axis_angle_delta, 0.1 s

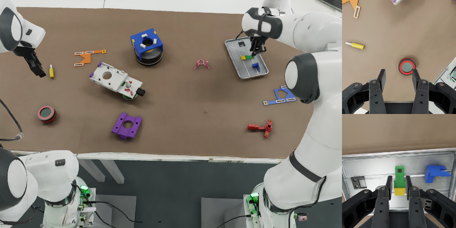R 647 -374 50, 1 0 -100, -98 -20 -1, 25. L 367 477 246, 0 0 -100, -85 -53 0, 48. Camera -181 9 1031, 44 0 -90, 3 -100 2

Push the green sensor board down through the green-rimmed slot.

right position: -0.1 0.0 -0.9; rotation: 0.17 0.78 0.60 0.1; gripper: 4.3
left position: 0.0 0.0 0.0; rotation: -0.50 0.86 0.03 0.1; gripper: 4.8
